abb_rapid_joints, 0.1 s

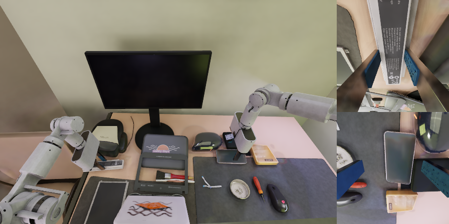R joints -10 72 -11 -51 91 72 -52, 499 -335 110, 1 0 -100, 100 -6 1, 93. L joints -120 -94 100 -68 -16 94 -106, 494 324 26, 1 -26 -97, 100 5 0, 38. Torso joints 175. Base. Camera 59 -1 788, 73 -3 -68, -4 -100 0
T_ROB_R: MoveAbsJ [-10.5,71.7,-11.2,-51.5,91.0,71.9,-52.3], vmax, fine, tool0;
T_ROB_R: g_MoveTo 92.6;
T_ROB_L: MoveAbsJ [-119.6,-94.4,99.9,-68.2,-15.8,94.2,-105.5], vmax, fine, tool0;
T_ROB_L: g_MoveTo 37.7;
Set_torso [174.7];
Set_base [0.0,0.0,0.0];

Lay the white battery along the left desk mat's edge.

T_ROB_R: g_MoveTo 93.2;
T_ROB_L: MoveAbsJ [-119.0,-94.4,99.9,-69.4,-15.7,95.1,-105.8], vmax, fine, tool0;
T_ROB_L: g_MoveTo 0.0;
